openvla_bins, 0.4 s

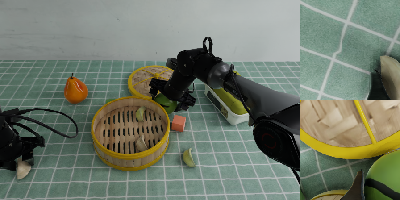R 50 9 699, -24 46 85, 90 44 1, 74. L -326 159 551, -7 63 77, 93 -23 28, 35. Camera 513, 1 -74 -68

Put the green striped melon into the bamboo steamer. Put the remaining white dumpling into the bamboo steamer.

128 128 128 128 128 128 170 128 128 128 128 129 128 45
